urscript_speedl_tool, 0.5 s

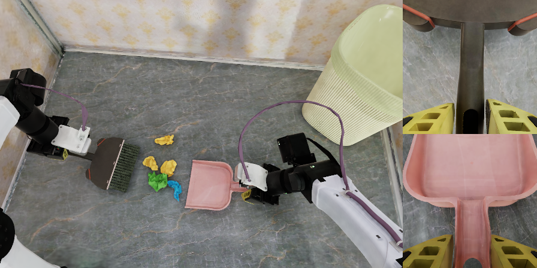R 120 709 136, -59 81 3, 15 7 99, 25. L -367 659 232, 2 100 -7, -15 -7 -99, 23. Camera 757, 0 92 39, 100 0 0

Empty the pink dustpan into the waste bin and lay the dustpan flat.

speedl(in_tool([-0.001, 0.000, 0.001, 0.00, 0.01, 0.00]), a=5) # right
rq_move(255) # right
speedl(in_tool([0.001, 0.001, 0.000, 0.00, -0.01, -0.01]), a=5) # left
rq_move(255) # left
